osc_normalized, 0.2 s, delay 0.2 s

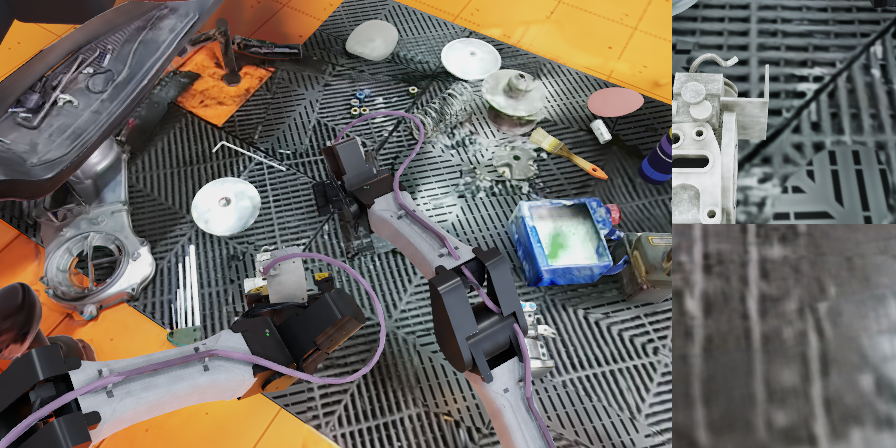R 570 -22 28, 65 7 -76, 25 -96 12, 93. L 321 64 113, 81 14 -57, 23 -97 10, 76. Camera -2 -22 854, 51 3 -86, 6 -100 0

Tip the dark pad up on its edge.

[0.001, 0.003, -0.032, 0.006, -0.009, 0.007, -1.00, 0.043, -0.100, -0.006, -0.181, -0.097, -0.070, -0.03]
